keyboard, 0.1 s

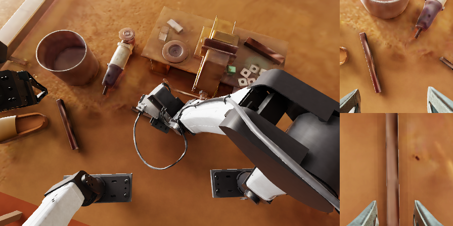R -42 603 154, -41 89 20, 42 -1 91, 36. L -322 348 142, -6 92 38, 97 -3 23, 65. Camera 650, 1 96 27, 100 -1 0

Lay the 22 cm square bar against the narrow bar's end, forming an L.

R> d5 r9 s4 L> a6 f12 s4 q1 x5
